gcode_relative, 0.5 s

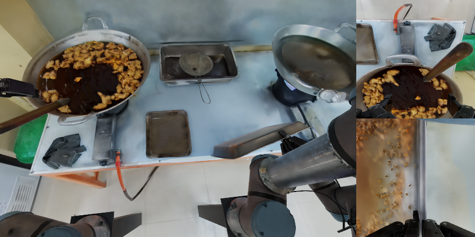R 291 -491 260, 96 26 -6, 5 2 100, 5. L 370 365 503, 46 0 -89, 0 100 0, 88. Camera 80 -6 856, 47 -9 -88, -10 -99 5

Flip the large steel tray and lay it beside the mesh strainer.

T1 G91 G1 X19.8 Y0.2 Z14.9 A-3.3 B12.8 C-2.0 S0.0
T2 G91 G1 X0.0 Y0.0 Z0.0 A0.0 B0.0 C0.0 S87.6
